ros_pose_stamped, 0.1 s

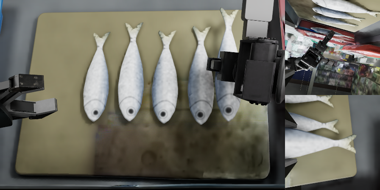R 452 -97 877, 41 13 -90, -5 -99 -16, 55. L 351 240 999, 22 -97 -7, 22 -2 97, 72. Camera 153 -2 1624, 30 11 -95, 3 -99 -10
right_pose: {position: {x: 0.4517, y: -0.0972, z: 0.8767}, orientation: {x: -0.975, y: 0.041, z: -0.206, w: 0.074}}
right_gripper: {position: 0.0546}
left_pose: {position: {x: 0.3512, y: 0.2397, z: 0.9991}, orientation: {x: 0.715, y: 0.160, z: 0.005, w: 0.681}}
left_gripper: {position: 0.0723}

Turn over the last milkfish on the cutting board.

right_pose: {position: {x: 0.4541, y: -0.1067, z: 0.8647}, orientation: {x: -0.977, y: 0.030, z: -0.206, w: 0.045}}
right_gripper: {position: 0.0491}
left_pose: {position: {x: 0.3507, y: 0.2468, z: 0.9992}, orientation: {x: 0.716, y: 0.160, z: 0.006, w: 0.680}}
left_gripper: {position: 0.0729}
